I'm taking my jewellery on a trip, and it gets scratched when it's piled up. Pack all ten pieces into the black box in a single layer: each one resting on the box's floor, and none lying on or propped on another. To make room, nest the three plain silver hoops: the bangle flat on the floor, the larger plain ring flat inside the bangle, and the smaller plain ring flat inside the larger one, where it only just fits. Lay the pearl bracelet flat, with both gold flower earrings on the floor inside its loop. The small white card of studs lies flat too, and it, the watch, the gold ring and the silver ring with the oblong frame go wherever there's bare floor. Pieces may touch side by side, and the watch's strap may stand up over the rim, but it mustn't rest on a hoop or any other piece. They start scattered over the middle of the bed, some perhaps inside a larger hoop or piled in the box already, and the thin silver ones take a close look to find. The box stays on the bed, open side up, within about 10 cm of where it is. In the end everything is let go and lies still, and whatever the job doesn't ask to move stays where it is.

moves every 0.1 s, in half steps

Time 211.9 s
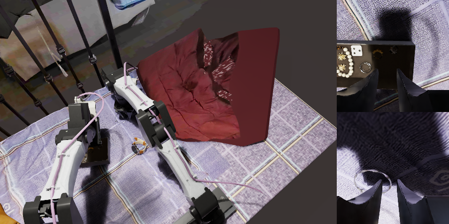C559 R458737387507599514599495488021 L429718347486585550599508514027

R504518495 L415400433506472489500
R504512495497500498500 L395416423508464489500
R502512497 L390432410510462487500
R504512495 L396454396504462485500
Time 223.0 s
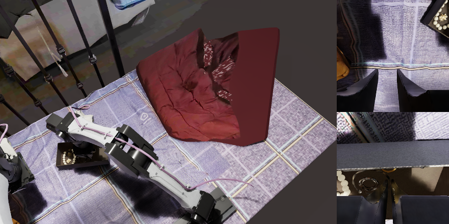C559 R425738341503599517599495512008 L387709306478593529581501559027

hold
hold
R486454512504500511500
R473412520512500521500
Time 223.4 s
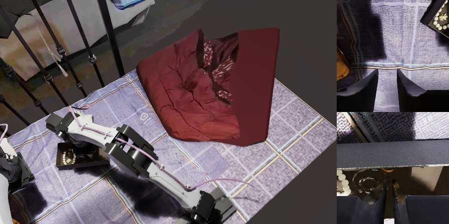C559 R425737341502599517599496512008 L387709306478593529581501559027

R476376522514500525500
R482344521514500528500
R513334522513488530500
R546342525510476533500
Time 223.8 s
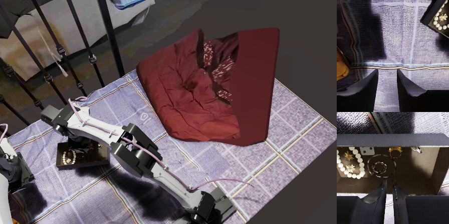C559 R424722343492597521599505514008 L387709306478593529581501559027

R610390520502458524510
R653440513495442514510
R671474506493428510512
R667484501493420512507
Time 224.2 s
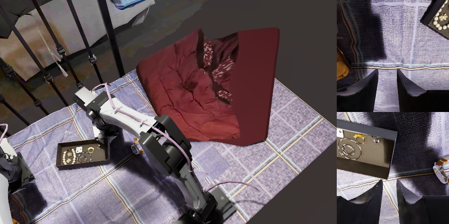C559 R449715349482597515593512534022 L387709306478593529581501559027

R648500497491416516510
R629514495490416520507
R583526493494434518500
R547530488498452516500
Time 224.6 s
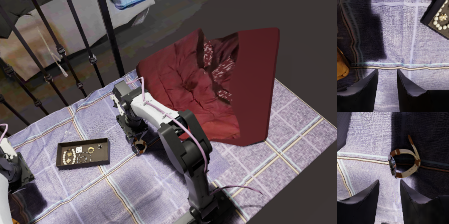C559 R471721351476597501579519559030 L387709306478593529581501559027

R514516488504468515500
R501506486503480512500
R497496488502488511500
R497488490501492508500
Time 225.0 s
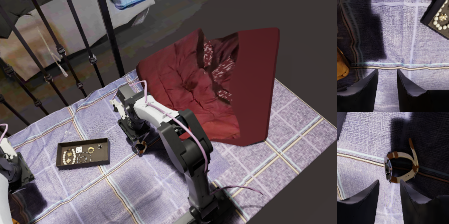C559 R471724350473596499572521566030 L387709306478593529581501559027

R498486489501494508500
R497486490501496508500
R497486490501496508500
R497486490501496508500
R497486490501496508500
R499486492502496507500
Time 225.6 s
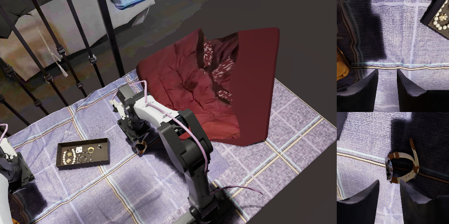C559 R471725350473596499571521567030 L387709306478593529581501559027

R500486490501496506500
R499484492502498507500
R498484493502498507500
R499484494502498507500
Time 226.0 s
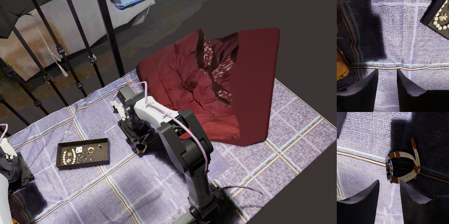C559 R471725349472596498571522567030 L387709306478593529581501559027

R498482496502498507500
R498482496502498507500
R493502492496498505500
R488520489489500504500
R488532489488500503500
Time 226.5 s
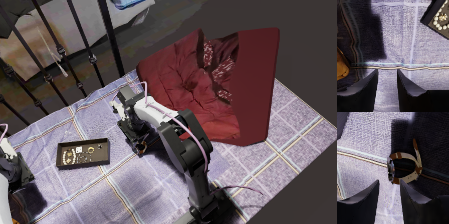C559 R471726349471596497570523567030 L387709306478593529581501559027

R490542487484500501500
R492536491489500502500
R491528496493500502500
R494522495493500502500
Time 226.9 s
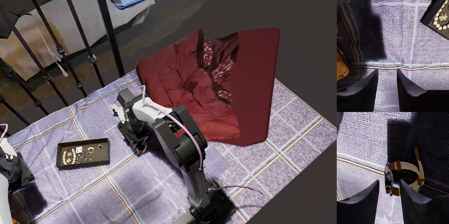C559 R470732349472596492570526566030 L387709306478593529581501559027

R499522492491500498500
R499520492491500498500
R498514493493500500500
R495504496
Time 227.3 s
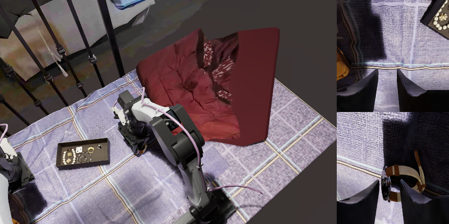C559 R470735348474596490571526566030 L387709306478593529581501559027

R494496498499500504500
R494494498
R494494498
R494494498
R494494498
R494494498
R494494498
R496494499
R498496499
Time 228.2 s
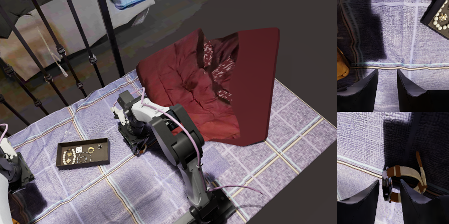C559 R470735348473596489570527566030 L387709306478593529581501559027

R498496499
R498496499
R498496499
R498496499
R498496499
R500496500
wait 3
R500496500500500500475
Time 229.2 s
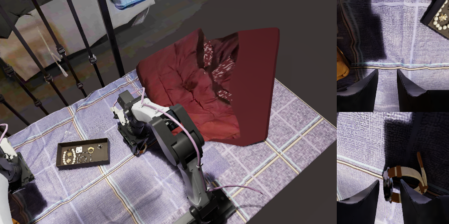C559 R469735348472595489570528566024 L387709306478593529581501559027

R500496500500500500475
R500496500500500500488
hold
hold
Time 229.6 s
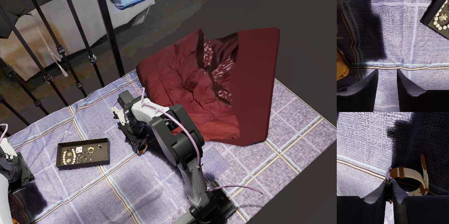C559 R469735347472595489570528565008 L387709306478593529581501559027

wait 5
R492464511506500505500
R484428521511500508500
R478382523513500510500
R470352523513500510500
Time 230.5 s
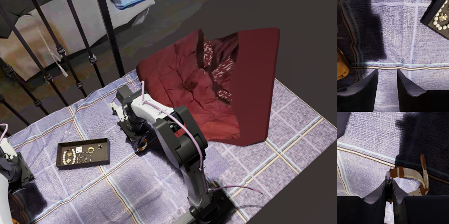C559 R469723347472595488570528565008 L387709306478593529581501559027

R436366509514526511500
R402392496516550515500
R368450476510574510500
R349490471507590508500
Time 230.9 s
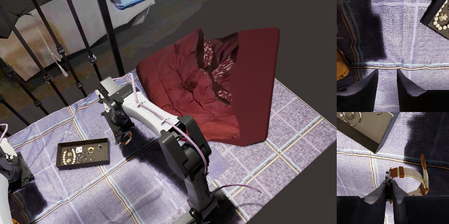C559 R453708345464593504579529554008 L387709306478593529581501559027

R351518478505600506500
R361532488506604505500
R405554503504584501500
R442568517504562498500
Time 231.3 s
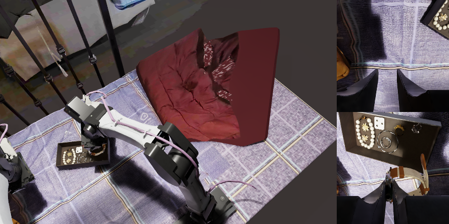C559 R431710339463591521592533522007 L387709306478593529581501559027

R478560523502540497500
R497558520502526494500
R508554513500516490500
R508550509500510490500
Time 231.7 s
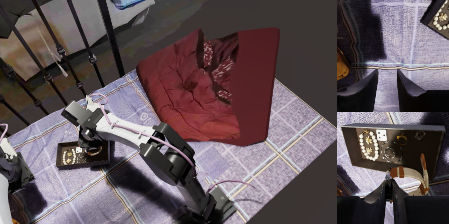C559 R429713341464590526593534511007 L387709306478593529581501559027

R508544509500508490500
R507540508500506490500
R507540508500506490500
R507540508500504490500
R507538508500504490500
R507538508500504490500
R507538508500504490500
R505538506502504491500
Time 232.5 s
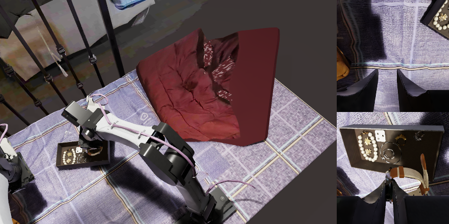C559 R429714341465590526594534510007 L387709306478593529581501559027

R505538506502504491500
R505532506500504493500
R504524505499504494500
R504524505
R504524505
R502522504
R502522504
R502522504
R502522504
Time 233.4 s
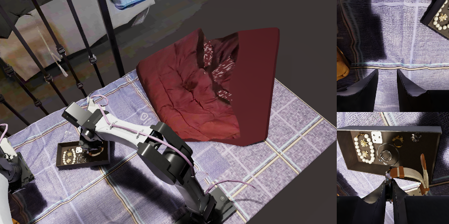C559 R430715341467591526594532509007 L387709306478593529581501559027

R502522504
R502518504
R502510504
R502504504
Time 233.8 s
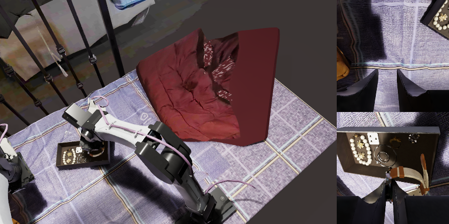C559 R430717341468591526595530508007 L387709306478593529581501559027

R500504503
R500504503
R502504501
R500504500
R500504500
R500504503
R500504503
R500504500
R500504500
R496514509503506500500
R492522517503512500500
R491532516498514499500
R492538511496514499500
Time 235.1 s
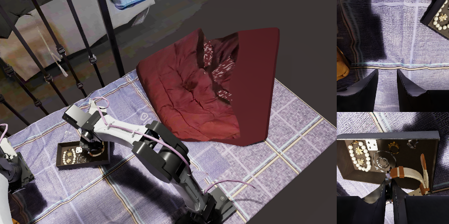C559 R429721343470591527595530504007 L387709306478593529581501559027

R490534507496510499500
R492530504498506499500
R498532503498504496500
R499532504
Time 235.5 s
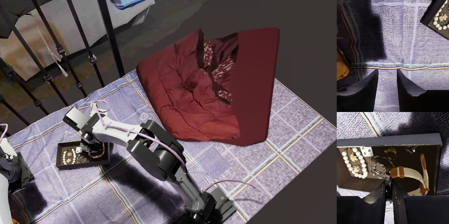C559 R428726343472592526596529500007 L387709306478593529581501559027

R503536502498502493500
R506538499496502492500
R503538500498500493500
R499532502
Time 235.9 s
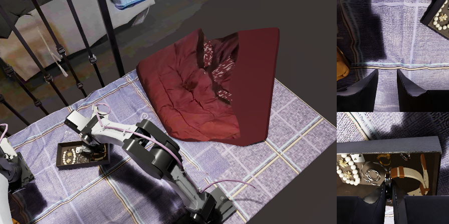C559 R429732343475594525597526499007 L387709306478593529581501559027

R498524503500500497500
R502522501
R503522500498500496500
R504522498
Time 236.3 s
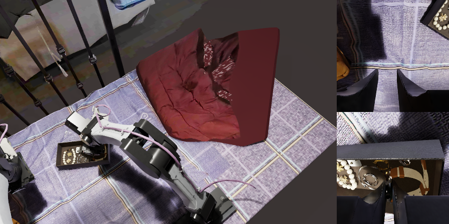C559 R428735343476594524597524499007 L387709306478593529581501559027

R503512500
R500498500500500500500
hold
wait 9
R499496502502500501525
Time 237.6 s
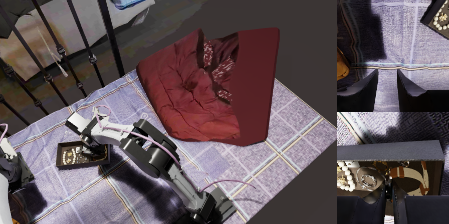C559 R429735343477594524597524499011 L387709306478593529581501559027

R499496502502500501525
R502494501502500501516
R502494501
R502494501
R500492500
R494448511505500506500
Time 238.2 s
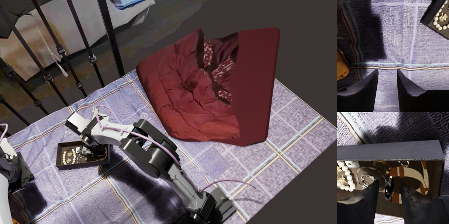C559 R429735343477594524597524499031 L387709306478593529581501559027

R488404519509500514500
R482366524512500517500
R476338529513500520500
R488348529509500512500
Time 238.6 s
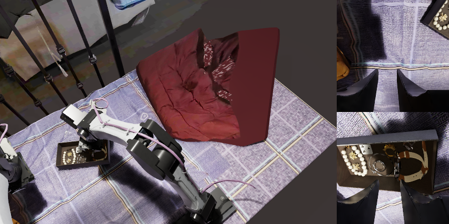C559 R429720343476594525597525499031 L387709306478593529581501559027

R506374525504500505500
R549404537512474494500
R584418551522448487500
R617436568530428483500
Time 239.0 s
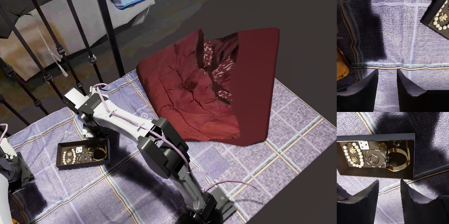C559 R438708350480594526598518510031 L387709306478593529581501559027

R630450573533416480500
R629474562531414476500
R616492552528416473500
R582508534517430478500
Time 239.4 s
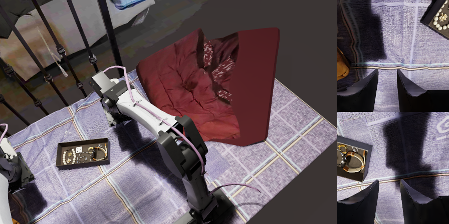C559 R459704361481593532590503544031 L387709306478593529581501559027

R556516522509444482500
R526510509504462491500
R509504502502476497500
R500500500502486501500
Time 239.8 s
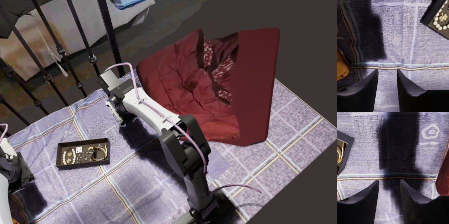C559 R465706364483593531581496558031 L387709306478593529581501559027

R498498499500490503500
R498498496500492503500
R498500496499494504500
R498498496499496504500
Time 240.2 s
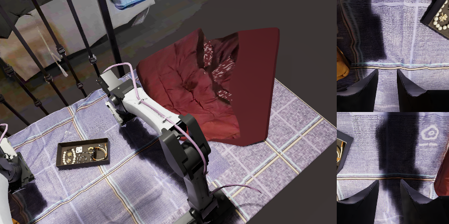C559 R465706364482593531580495560031 L387709306478593529581501559027

R497498498499496504500
R497496498499496504500
R497496498499496504500
R497496498499496504500
R497496498499496504500
R497496498499496504500
R497496498
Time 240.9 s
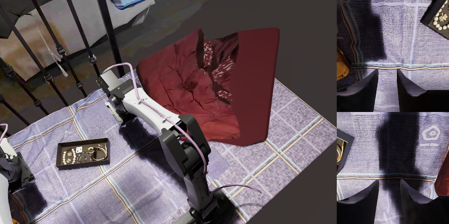C559 R464706364482593531579496561031 L387709306478593529581501559027

R498496499
R498496499
R500496500
R500496500
